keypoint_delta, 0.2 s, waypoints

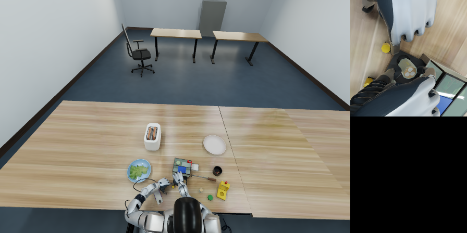R 40 1081 334, -8 98 20, -34 -21 92, 27, tips 7 78 134, 7 119 135, -5 80 89, -20 82 88, -33 86 82. L -15 1129 274, 36 88 -32, 68 -2 73, 70, tips -11 59 136, -15 146 129, 7 81 87, 20 83 85, 34 87 79. Camera 1147, 2 74 68, 100 -3 0

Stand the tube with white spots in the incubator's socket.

R503498499495497516507504486t500499500i500500500r500500500 L499501502501500502495499495t500500500i500500500
